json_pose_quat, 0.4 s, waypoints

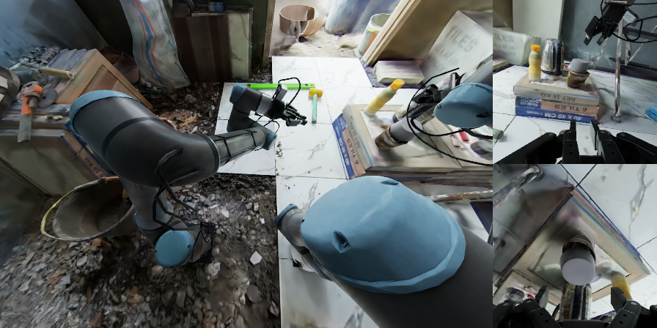R 470 -588 392, 28 -42 -86, 72 69 -10, 86. L 517 -201 289, -7 -93 -35, -98 1 19, 23. Camera 80 14 758, 42 4 -91, 6 -100 -1
{"right": {"position": [0.470, -0.588, 0.392], "rotation": [0.218, 0.367, 0.893, -0.145], "gripper": 0.086}, "left": {"position": [0.517, -0.201, 0.289], "rotation": [0.455, 0.615, -0.545, 0.343], "gripper": 0.023}}

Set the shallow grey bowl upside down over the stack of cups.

{"done": true}
